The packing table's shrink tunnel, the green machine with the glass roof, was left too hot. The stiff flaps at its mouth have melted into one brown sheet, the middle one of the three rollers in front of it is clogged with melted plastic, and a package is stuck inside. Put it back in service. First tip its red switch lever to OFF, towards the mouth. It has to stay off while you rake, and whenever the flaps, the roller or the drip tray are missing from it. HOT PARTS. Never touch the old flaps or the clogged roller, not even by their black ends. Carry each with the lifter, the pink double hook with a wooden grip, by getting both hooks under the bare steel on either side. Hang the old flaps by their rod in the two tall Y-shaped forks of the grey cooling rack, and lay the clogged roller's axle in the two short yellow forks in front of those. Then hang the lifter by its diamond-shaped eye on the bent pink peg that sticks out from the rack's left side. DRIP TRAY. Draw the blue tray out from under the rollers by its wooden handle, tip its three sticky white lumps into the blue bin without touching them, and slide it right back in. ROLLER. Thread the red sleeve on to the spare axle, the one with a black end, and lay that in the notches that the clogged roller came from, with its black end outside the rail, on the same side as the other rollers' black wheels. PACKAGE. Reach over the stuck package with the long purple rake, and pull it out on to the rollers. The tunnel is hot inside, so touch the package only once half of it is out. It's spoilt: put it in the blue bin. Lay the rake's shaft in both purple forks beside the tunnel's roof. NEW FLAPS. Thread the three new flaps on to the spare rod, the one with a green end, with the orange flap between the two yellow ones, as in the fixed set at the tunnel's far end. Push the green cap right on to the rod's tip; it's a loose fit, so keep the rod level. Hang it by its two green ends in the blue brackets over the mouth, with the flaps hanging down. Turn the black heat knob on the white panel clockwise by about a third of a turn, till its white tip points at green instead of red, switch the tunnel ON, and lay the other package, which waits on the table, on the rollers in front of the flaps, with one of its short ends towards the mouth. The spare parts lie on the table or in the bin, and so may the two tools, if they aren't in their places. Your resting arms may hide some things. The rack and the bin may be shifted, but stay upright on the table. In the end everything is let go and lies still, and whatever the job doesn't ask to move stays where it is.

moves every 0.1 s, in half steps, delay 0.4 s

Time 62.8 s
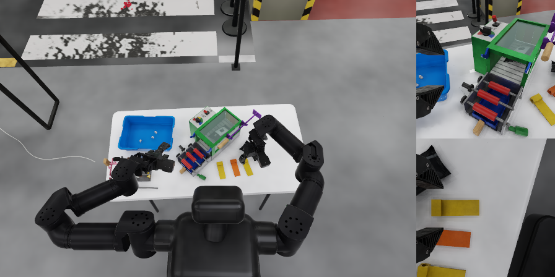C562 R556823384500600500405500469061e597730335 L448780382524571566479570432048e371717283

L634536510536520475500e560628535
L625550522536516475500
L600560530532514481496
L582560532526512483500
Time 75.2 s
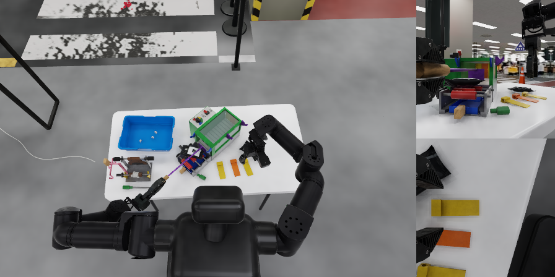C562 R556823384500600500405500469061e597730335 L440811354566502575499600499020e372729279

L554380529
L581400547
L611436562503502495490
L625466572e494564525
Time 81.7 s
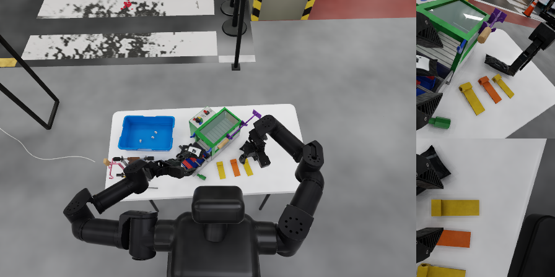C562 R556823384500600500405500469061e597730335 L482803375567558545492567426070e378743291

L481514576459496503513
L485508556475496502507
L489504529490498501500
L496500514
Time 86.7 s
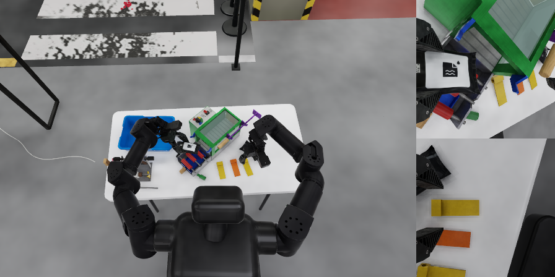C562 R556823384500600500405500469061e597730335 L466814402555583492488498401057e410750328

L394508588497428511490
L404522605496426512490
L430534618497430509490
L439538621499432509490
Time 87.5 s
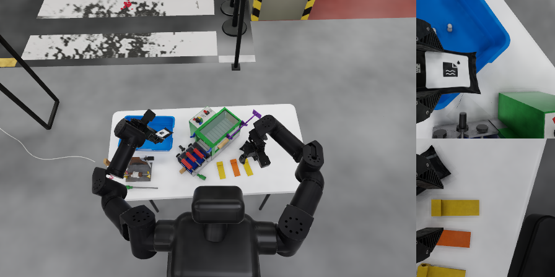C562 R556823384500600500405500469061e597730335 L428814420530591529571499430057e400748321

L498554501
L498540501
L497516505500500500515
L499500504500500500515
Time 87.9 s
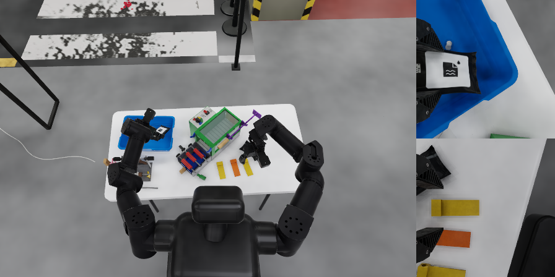C562 R556823384500600500405500469061e597730335 L423830432519592534586501449057e415750331

L502492506502500499513
L502494506502500499506
L501496504
L501496504
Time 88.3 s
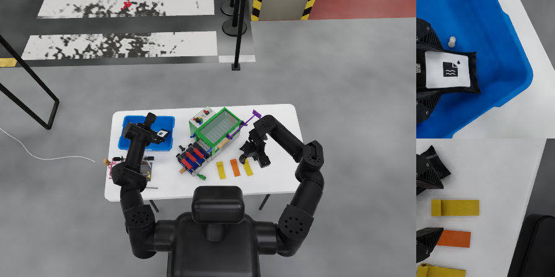C562 R556823384500600500405500469061e597730335 L423837432519592533586500449062e418751332

L502494506
L501496504
hold
hold
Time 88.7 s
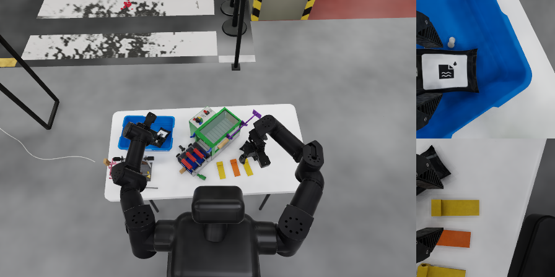C562 R556823384500600500405500469061e597730335 L423837432519592533586501449071e418751332

hold
L500486500
L500472500
L497440499
L501418497
L506408500501510504500
L512412498502518506500
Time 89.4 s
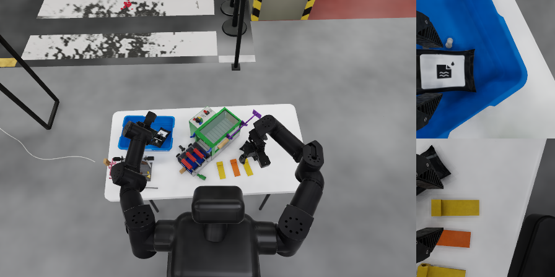C562 R556823384500600500405500469061e597730335 L423834433519592534586501450071e417750332

L520450491501538516489
L528484484501554523489
L538506475499566528480
L535508474499570530485
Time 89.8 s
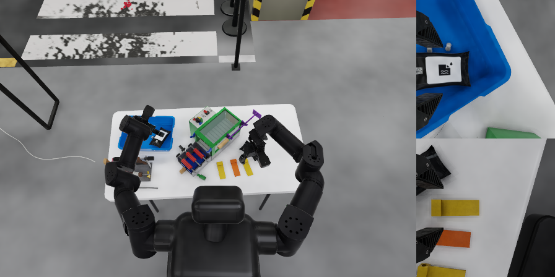C562 R556823384500600500405500469061e597730335 L424819432520592533584501446071e411747331

L538510475499570530479
L537510473499570530486
L537510473499572530480
L536508475499572530486
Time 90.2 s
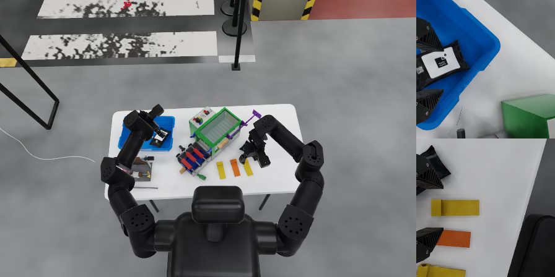C562 R556823384500600500405500469061e597730335 L430815429517595527556513418056e408743331

L536508475499572530480
L539508477501570529485
L536508475501570527481
L538508475499570528487
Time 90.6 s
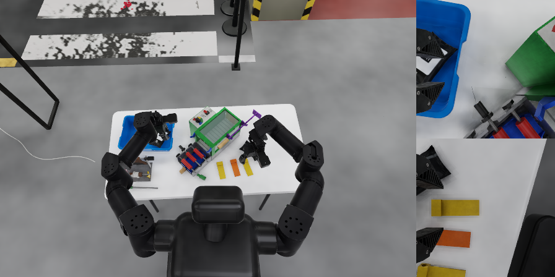C562 R556823384500600500405500469061e597730335 L439816424509598520504520402035e408740332

L528514482500556525489
L522520484501546521495
L510542491500526513493
L501560496497510505500
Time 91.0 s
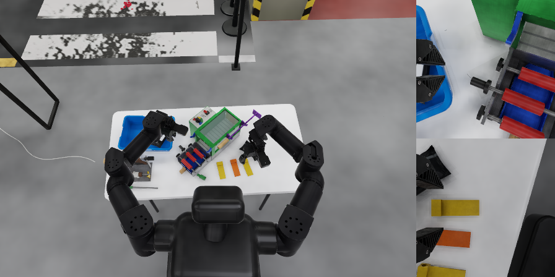C562 R556823384500600500405500469061e597730335 L448817419500598519452516414013e411738335

L494566494
L493562492e520532498
L501538489e508524493
L510518484
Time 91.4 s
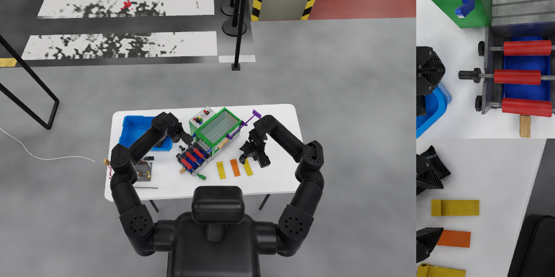C562 R556823384500600500405500469061e597730335 L453822417494598520429510431000e415738337

L510502486
L506502485
L501504491
L498506494
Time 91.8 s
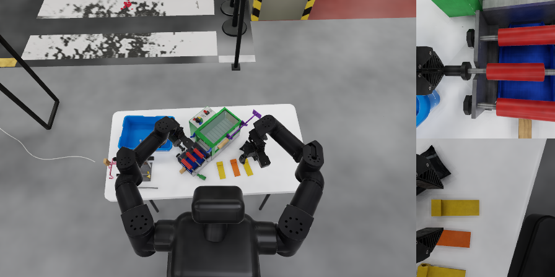C562 R556823384500600500405500469061e597730335 L453831416494598519429509431000e419742337

L497504497
L497504497
L497504497
L497504497
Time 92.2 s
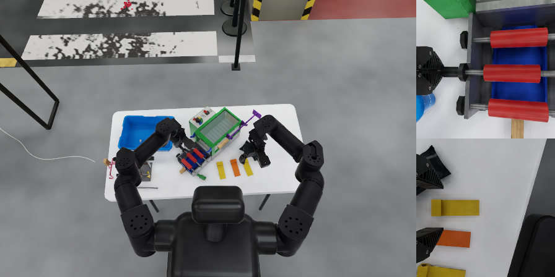C562 R556823384500600500405500469061e597730335 L454831415494598519429509431000e417742336

L497504497
hold
hold
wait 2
L493492504
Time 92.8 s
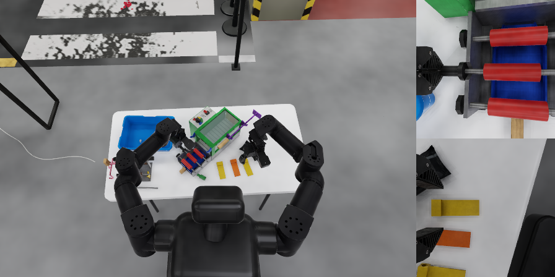C562 R556823384500600500405500469061e597730335 L454832414493598519429509431000e417742336

L489482510
L491448511
L498418507
L494408475505492496514
L487414443508484493507
L477434398507478489510
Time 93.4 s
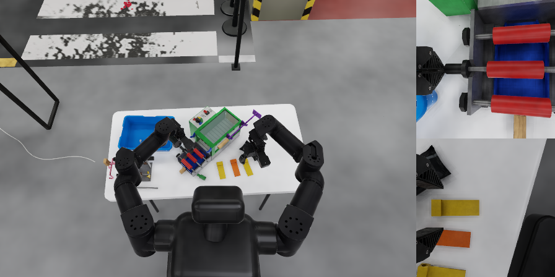C562 R556823384500600500405500469061e597730335 L453831414493598519428508431000e417742336

L477444373508476485506
L463458363508472485512
L457464363508472487510
L440480368506472487513
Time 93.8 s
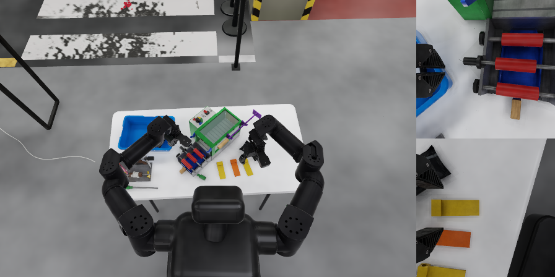C562 R556823384500600500405500469061e597730335 L448813407493598521436512424006e402737329

L428494372506474487509e426440364
L409510385507472489511e441416361
L403520391505474490507
L388532409503474491509
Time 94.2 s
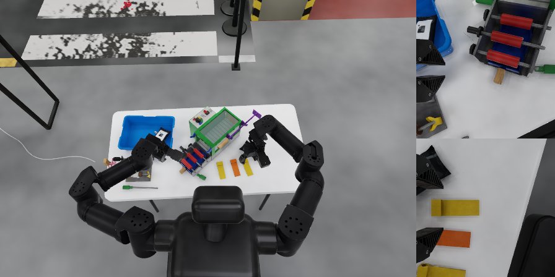C562 R556823384500600500405500469061e597730335 L438805381497597525456522413018e382732306

L379538422504476492506
L367548443502478493507e508412436
L362552457502480493505e510434467
L368548476501482497505
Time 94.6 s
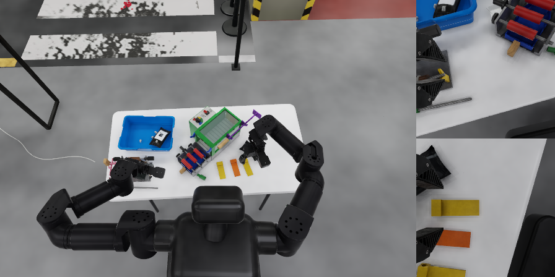C562 R556823384500600500405500469061e597730335 L420807359500595530476530408029e371716280

L384544481501484497500
L423530492501490497500
L447520492499492498500
L480510498
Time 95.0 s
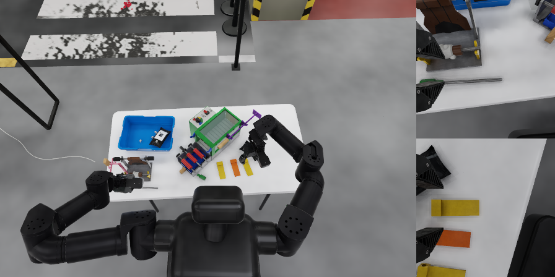C562 R556823384500600500405500469061e597730335 L398815350502594534489534406036e371701267

L493504498
hold
hold
hold
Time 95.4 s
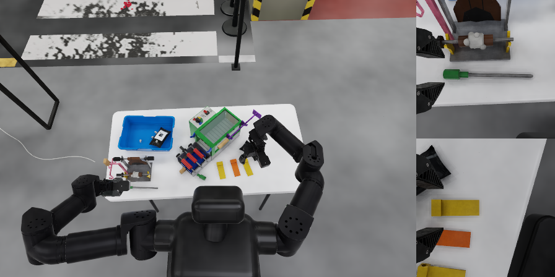C562 R556823384500600500405500469061e597730335 L381821348501594534497534406039e371701266

R500514500 L503514503
R500526500 L502526506
R499556498 L501554510
R500578500 L497576516
R499580496 L500576513
R499568496 L496564512
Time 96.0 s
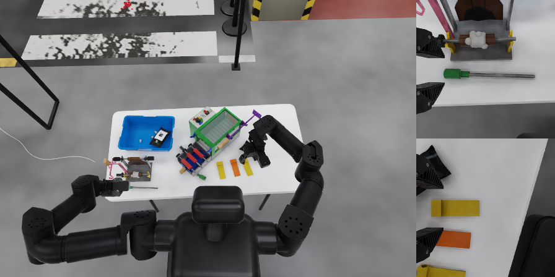C562 R556824384501600500405501468061e597730335 L380823348501594534498534406039e371702267

R501550496 L496546514
R503538495 L497534511
R501520497 L498516507
R501510497 L498506501
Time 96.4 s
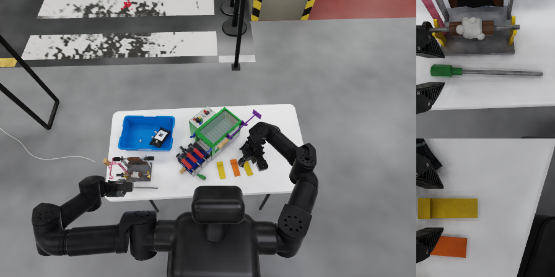C562 R556838384500600501405500468061e592735335 L381837351501594534498534406039e370712274

hold
Re499492504
R501502497500498500462 L500502500500502500491
R504498501500498500462 L500502500500502500491
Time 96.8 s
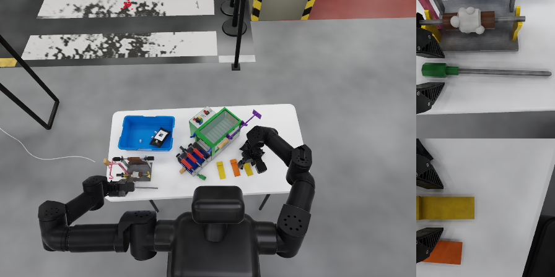C562 R556844384500600500405500469061e590738335 L380842353501594534498534406039e370716277

R500498500500500500471 L500502500500500500482
R500500500500500500489 L500500500500500500486
R499502498500500500490 L500502500500500500481
R500500500500500500490 L500502500500500500486
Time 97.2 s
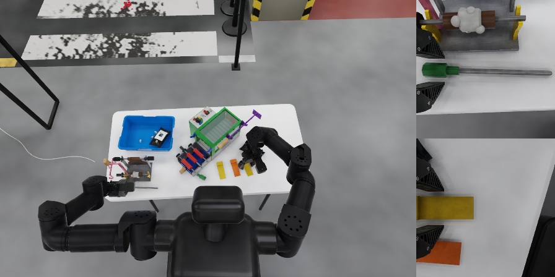C562 R556845384500600500405500468044e590737336 L380842353501594534498534406035e370717277

R500486500500500500490 L500502500500500500486
R500474500 L502502499500500500486
R496444501 L500502500
R492420503503500501490 L500502500
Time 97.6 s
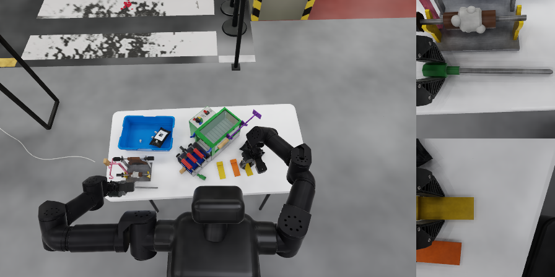C562 R556845384500600500405500468035e590737336 L380843353501594534498534406024e370717277

R472400503516504505490 L503488497
R455392498528506508490 L505476496
R436384483533506512490 L510444491
R427380482537506511490 L515418493
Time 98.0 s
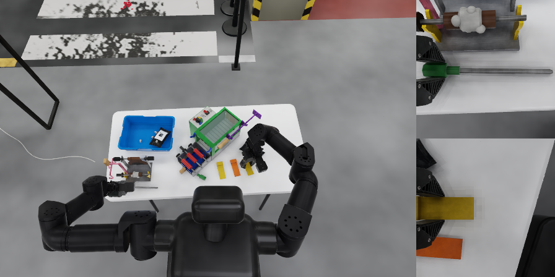C562 R556840383501600499405501468035e592735336 L380843353501594534498534406024e370717277

R404394477540506512490 L544412506497498499490
R386412473542506513490 L571420519493496498490
R370452463540506512490e482558491 L603426538492496496490
R361482462537506511490e449582504 L614430545488494496490
